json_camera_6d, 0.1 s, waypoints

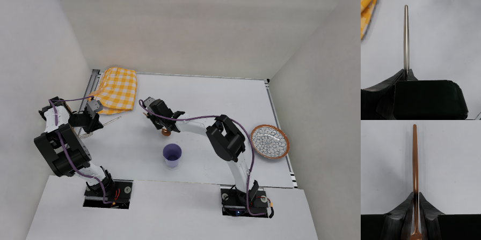R -131 11 1005, -52 -11 85, 70 -62 35, 7. L -382 25 913, 57 -2 82, 62 67 -41, 7. Camera 914, 2 -53 -85
{"right": {"position": [-0.131, 0.011, 1.005], "rotation": [-0.492, -0.774, -0.399, 0.700, -0.624, 0.348], "gripper": 0.007}, "left": {"position": [-0.382, 0.025, 0.913], "rotation": [0.543, -0.741, -0.395, 0.617, 0.671, -0.411], "gripper": 0.007}}

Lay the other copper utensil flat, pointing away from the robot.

{"right": {"position": [-0.137, -0.012, 1.007], "rotation": [-0.350, -0.861, -0.368, 0.857, -0.453, 0.246], "gripper": 0.000}, "left": {"position": [-0.382, 0.025, 0.913], "rotation": [0.548, -0.739, -0.391, 0.615, 0.673, -0.411], "gripper": 0.000}}
